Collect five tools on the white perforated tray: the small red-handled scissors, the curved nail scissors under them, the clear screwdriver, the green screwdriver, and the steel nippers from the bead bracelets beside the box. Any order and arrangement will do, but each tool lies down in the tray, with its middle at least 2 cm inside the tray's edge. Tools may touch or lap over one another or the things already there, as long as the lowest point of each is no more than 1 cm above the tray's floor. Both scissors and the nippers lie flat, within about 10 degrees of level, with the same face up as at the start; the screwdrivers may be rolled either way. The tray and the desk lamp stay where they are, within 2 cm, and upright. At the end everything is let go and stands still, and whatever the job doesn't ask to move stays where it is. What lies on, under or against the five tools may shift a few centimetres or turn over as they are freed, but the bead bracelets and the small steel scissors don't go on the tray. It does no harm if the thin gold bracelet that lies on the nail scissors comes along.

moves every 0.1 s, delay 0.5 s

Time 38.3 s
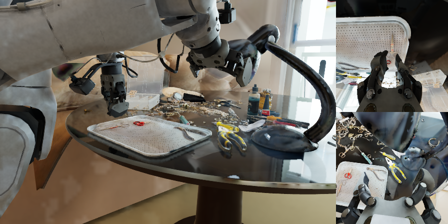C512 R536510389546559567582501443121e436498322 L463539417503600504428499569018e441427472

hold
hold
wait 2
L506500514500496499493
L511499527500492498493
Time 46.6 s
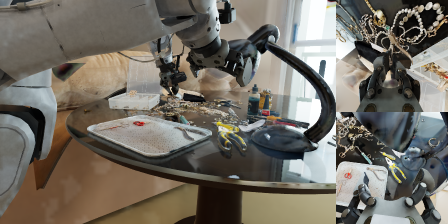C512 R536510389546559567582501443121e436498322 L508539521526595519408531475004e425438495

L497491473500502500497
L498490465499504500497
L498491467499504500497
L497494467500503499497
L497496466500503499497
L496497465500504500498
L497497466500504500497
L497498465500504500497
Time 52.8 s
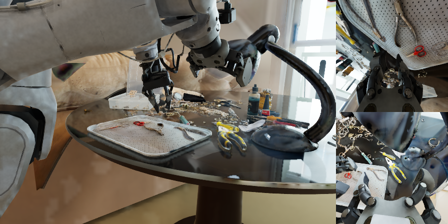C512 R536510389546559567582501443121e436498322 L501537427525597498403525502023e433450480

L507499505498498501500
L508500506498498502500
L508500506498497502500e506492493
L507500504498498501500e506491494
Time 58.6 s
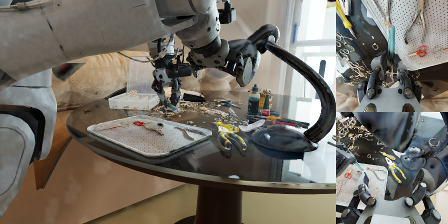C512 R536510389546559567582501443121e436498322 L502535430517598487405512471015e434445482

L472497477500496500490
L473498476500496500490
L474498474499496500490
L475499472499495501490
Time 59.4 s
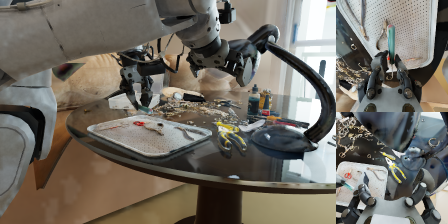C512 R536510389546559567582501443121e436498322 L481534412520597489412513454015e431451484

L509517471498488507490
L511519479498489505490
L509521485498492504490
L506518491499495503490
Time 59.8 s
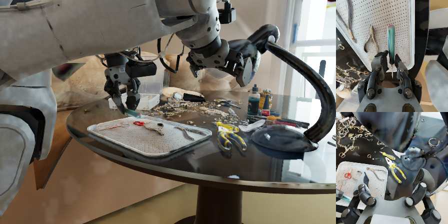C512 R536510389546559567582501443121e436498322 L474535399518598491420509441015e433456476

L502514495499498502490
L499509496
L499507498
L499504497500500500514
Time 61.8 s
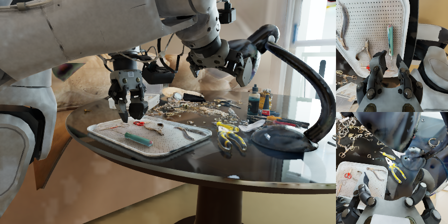C512 R536510389546559567582501443121e436498322 L479536389510599490430500428024e437460464

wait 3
L493498512500497501540
L485497524500495501540
R492506510499495494460 L482497529500495501540
R483511519499491488460 L482497527500495501540
R479515526498491489460 L483496527499494501540e491489529
R482514529496492489460 L482496527499494501540e490487529
R487509533495493489460 L483497530501495500525
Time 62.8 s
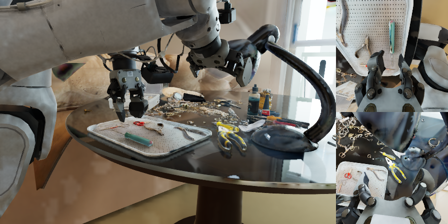C512 R536510389546559567582501443121e434497322 L476536394509599491434500425054e435459468

R490507534494494490460e503500499 L481497528501495501512
R495505536493496490474e511504501 L481497528500495501500
R498504537492496491488 L481498528500495501500
R501503537493496493500 L482498528500494501500e482488525
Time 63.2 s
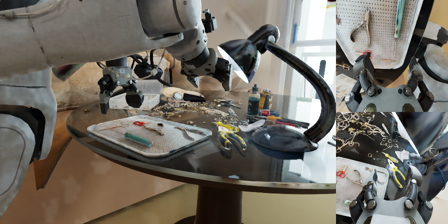C512 R532514397548554570586485452071e429497323 L470534404508599491440498420102e431458479

R505503536492497493500 L482497527500494501500e482487524
R507503535491498494500 L482497529500495501500
R508502536492499495500 L481497528500495501500
R511502535493499496500 L482497528500494501500
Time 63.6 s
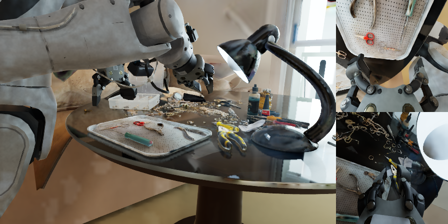C512 R529517412552553567585465461023e431498326 L461533417508599493447498415120e423454491

R511504535492499497500 L482497528500494501500
R514505533492499498500 L482498528500494501500
R514505534493499499500 L481498528500494500500
R516507532492499499500 L481497528500494500500
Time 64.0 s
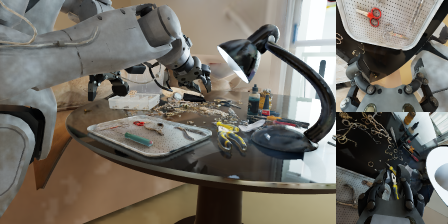C512 R531519425556557560582452469023e440502334 L454532429507600493455497411120e414451501

R515508532492499500500 L481497528501495501500
R517508530492499501500 L482497528501495501500
R518508530492499501500 L482497528500494501500
R519509528492499501500 L482497528500494500500
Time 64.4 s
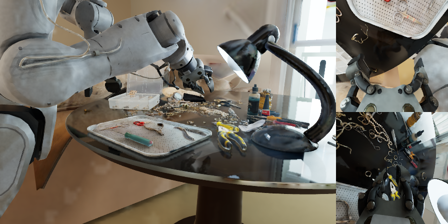C512 R536523437557563553581447475023e450505347 L446530440506600494463496407120e402448509

R518510528492499502500 L482497528500494501500
R520511527492499502500 L489499516500497501500
R521511527492499502500 L497500504
R513506516495499501500
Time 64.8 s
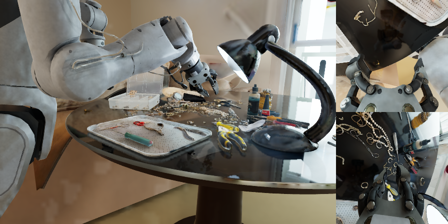C512 R542527448556569546582445482023e458505359 L439529451505600495470496405120e390444514

R511504513496499500500
R513508513494499501500
R513508514494499501500
R508502510
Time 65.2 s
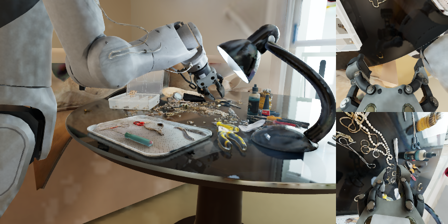C512 R550532458553575538583446490023e468500371 L434528459504600495476496403120e379441516

R506502508498500500500
R507504507497500500500
R507504507497499501500
R506502506
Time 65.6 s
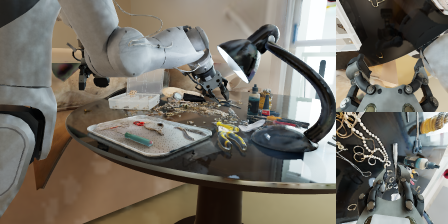C512 R555536464552579532584447496023e475495380 L434528459504600495476496403120e379441516

R505501505498500500500
R504502505
R504502505498499500500
R504502504
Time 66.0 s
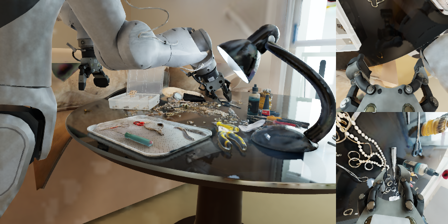C512 R558538466551581529585447498023e478492383 L434528459504600495476496403120e379441516

R504501504498499500500
R502500503
R500499502
hold
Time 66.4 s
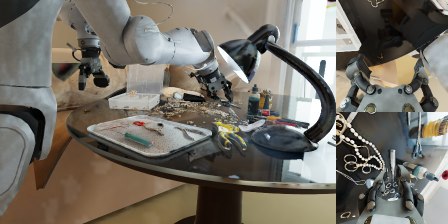C512 R560539468551582528585447499023e481489386 L434528459504600495476496403120e379441516

hold
hold
R505507506503499502500
R510514512506497505500
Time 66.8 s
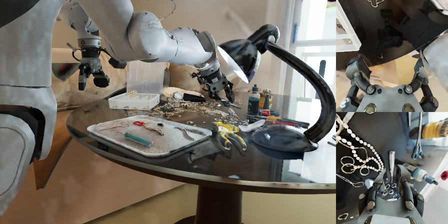C512 R561539469550582526585447501023e482487388 L434528459504600495476496403120e379441516

R512515507504499504500
R512511502501500502500
R508509503
R507506502
R505505501
R503504502
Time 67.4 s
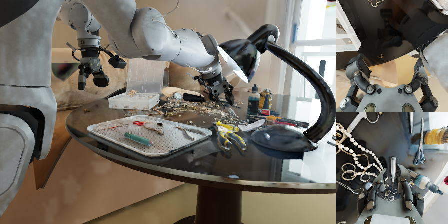C512 R562543473546583532587451501023e485484389 L434528459504600495476496403120e379441516

R501504501
R500505500
R500505499
R499505498
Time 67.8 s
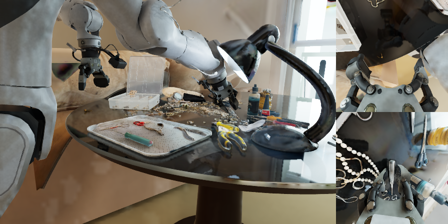C512 R566547474545583533588452501023e488480392 L434528459504600495476496403120e379441516

R499505497500500500493
R499505497500500500493
R499505497
R500503497
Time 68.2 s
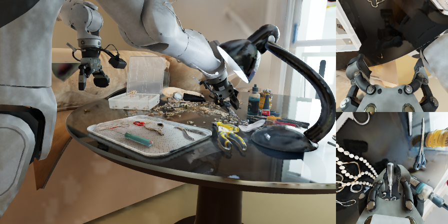C512 R567547475546582533587451500022e489478393 L434528459504600495476496403120e379441516

R500503497
R500503497
R500500498499501501484
R500498498499501501484
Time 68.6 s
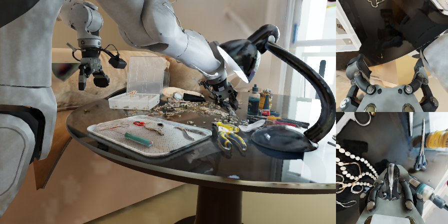C512 R566547475546582534587451501016e489478393 L434528459504600495476496403120e379441516

R500493499500500500486
R499488501501500500487
R501478502501500500487
R502471503
R502478503
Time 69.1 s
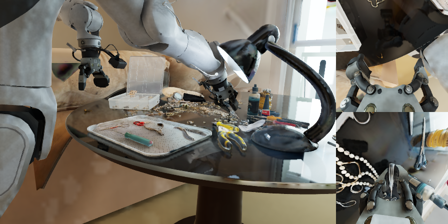C512 R566547475546583533587451501014e489478393 L434528459504600495476496403120e379441516

R501491503
R501498501
R501497501
R501496502
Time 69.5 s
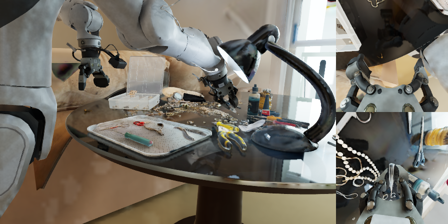C512 R566541474545584532588452502014e488479392 L434528459504600495476496403120e379441516

R501497502
R501497502
R501498501
R501498501
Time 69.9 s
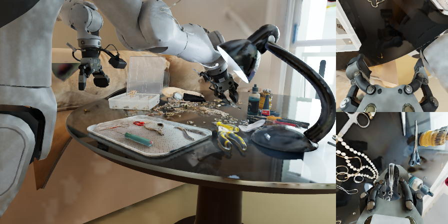C512 R566540474545583532588452501014e488480392 L434528459504600495476496403120e379441516

R501498501
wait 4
R488495493499498500490
R477489486498496501490
R472492481498496502490
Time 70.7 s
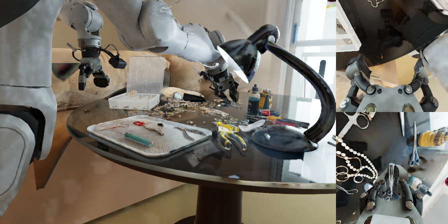C512 R566539474545583533588452501014e487481391 L434528459504600495476496403120e379441516

R472496479498496502490
R471499478498495503490
R471502477499495503490
R473503476499495503490e489518472
R472505475499495504490e493516469
R475504473498494503490
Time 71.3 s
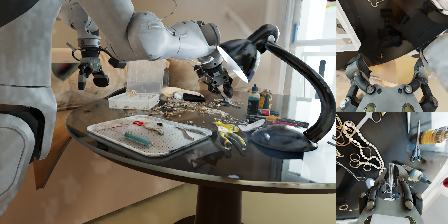C512 R556534468542585533588454508014e481489385 L434528459504600495476496403120e379441516

R474504474499494503490
R474503474499495504490
R473502474499495504490e498508467
R474499475499495504490e504506463
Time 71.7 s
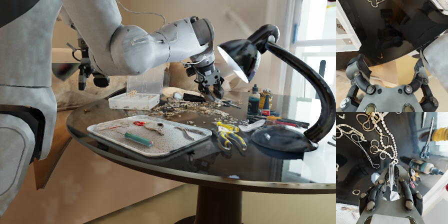C512 R545534459534587535590459515014e475496376 L434528459504600495476496403120e379441516

R477499471497494502490
R476497474498495503490
R473496475498495504490e530490448
R477496472497494502490
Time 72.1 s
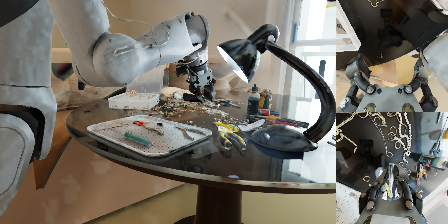C512 R535535451527589537590464522014e471501368 L434528459504600495476496403120e379441516

R480496470496494501490
R477496472497495503490e526479458
R477496472496494503490e521479463
R477497472496494503490
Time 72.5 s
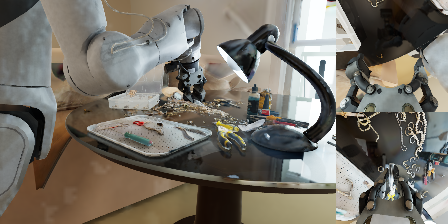C512 R522533440516591538591471530014e475500351 L434528459504600495476496403120e379441516

R476498474497495503490
R474502474497495504490e508481470
R474504473497494505490e511477469
R475507472496494505490
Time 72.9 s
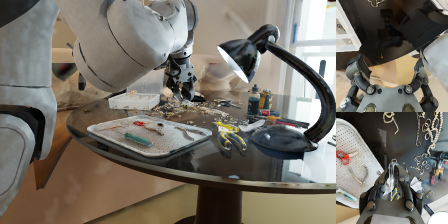C512 R514531431510593536590476537014e485494335 L434528459504600495476496403120e379441516

R475509473497494505490
R474512475497494505490e506476474
R475515474497495505490e508474476
R478518474497494505490
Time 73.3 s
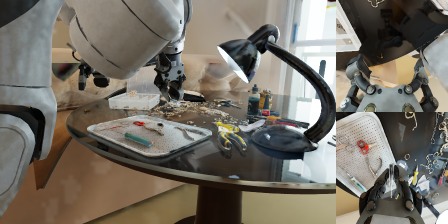C512 R503530422501594534588483544014e489488324 L434528459504600495476496403120e379441516

R481518478497495504490
R486514484497497503490
R488513489498498503490e502492494
R490513491499498502490e502492495
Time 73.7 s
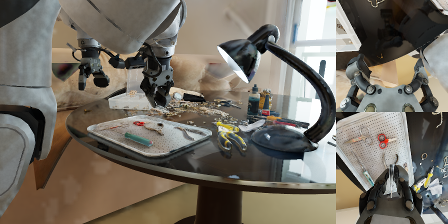C512 R493533412491595531585491552014e491480314 L434528459504600495476496403120e379441516

R494513490498498501490
R495511492
R495508494499499501490
R496507496
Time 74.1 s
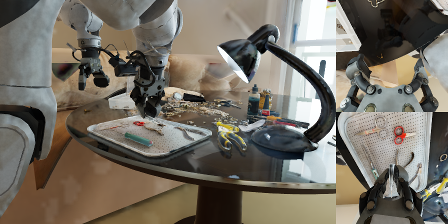C512 R486539405484595528582497557014e491475308 L434528459504600495476496403120e379441516

R498508496
R497508496499500501490
R497508497
R498508498
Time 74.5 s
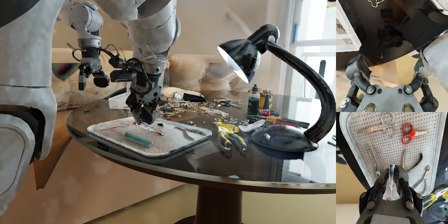C512 R483542403482595527581498559014e491473307 L434528459504600495476496403120e379441516

R498507498
R498505498
R498503499
R498502499
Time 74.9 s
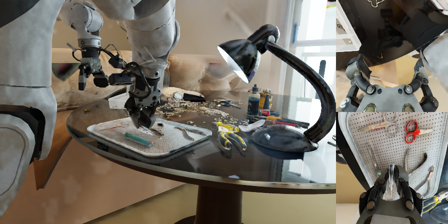C512 R483545402481595527581499559014e490473306 L434528459504600495476496403120e379441516

R499502499
R499502499
R499502499
hold
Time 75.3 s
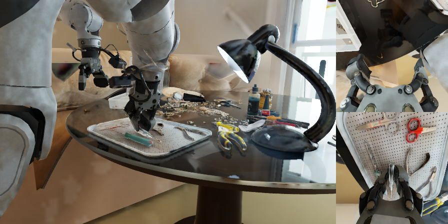C512 R483546402481595527581499559014e490474306 L434528459504600495476496403120e379441516

hold
hold
hold
R500500499500499501514
R500500499500499501509
R501500500500500500506
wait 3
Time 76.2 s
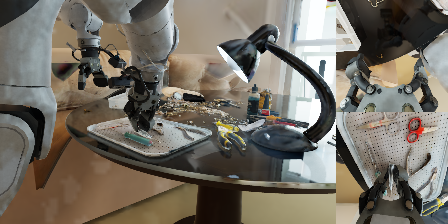C512 R482547402481595526580500560015e490474307 L434528459504600495476496403120e379441516

R501493500
R500487501
R503474503500500499540
R505464504500500499540
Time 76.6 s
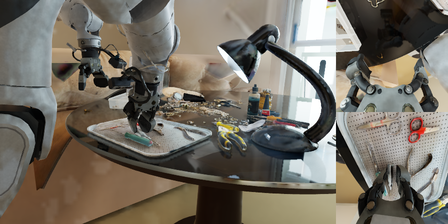C512 R482547401480594526580500560022e490474307 L434528459504600495476496403120e379441516

R509458507501500499540
R511457509501500499540
R509473507502500498540
R505490504502500498540e507492501
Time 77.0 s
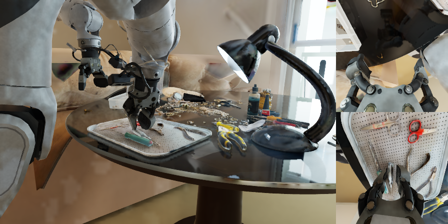C512 R482543401480595525580501560028e491473307 L434528459504600495476496403120e379441516

R501499500500500500524e504495500
R501500499500499500511
hold
hold
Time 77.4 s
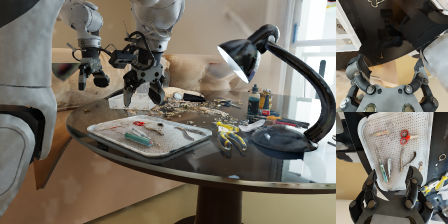C512 R484528403480595525580501560088e495469308 L434528459504600495476496403120e379441516

hold
hold
hold
hold
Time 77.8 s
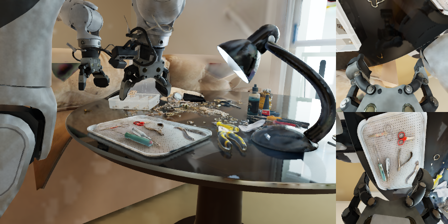C512 R485527404480594527580500560119e497468308 L434528459504600495476496403120e379441516

hold
hold
hold
hold
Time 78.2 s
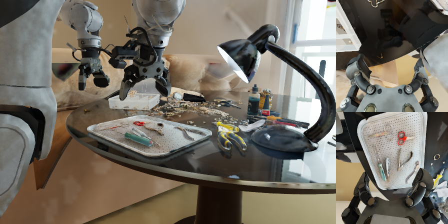C512 R485527404480594526580500560119e496468308 L434528459504600495476496403120e379441516

hold
hold
hold
hold
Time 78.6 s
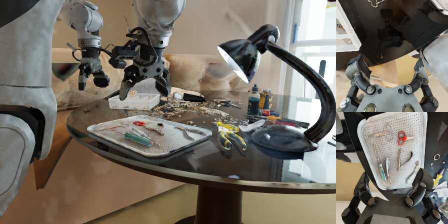C512 R485527404480594526580500560119e497468308 L434528459504600495476496403120e379441516

done
